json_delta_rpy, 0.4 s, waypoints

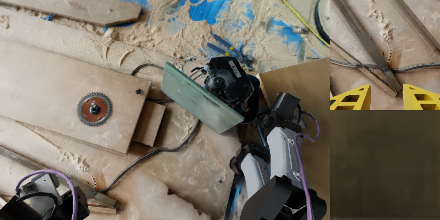R 24 -394 0, -17 -42 -89, -91 40 -2, 65. L 246 233 205, 40 -3 -91, -8 -100 0, 29. Camera 152 1 769, 21 -16 -96, -62 -78 0

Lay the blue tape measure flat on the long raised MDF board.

{"right": {"position": {"x": 2.9, "y": 8.0, "z": 6.6}, "rotation": {"roll": 4.1, "pitch": -2.2, "yaw": 1.5}, "grip": 0.26}, "left": {"position": {"x": -0.3, "y": -0.1, "z": 0.0}, "rotation": {"roll": 0.0, "pitch": 0.0, "yaw": -0.1}, "grip": 0.30}}
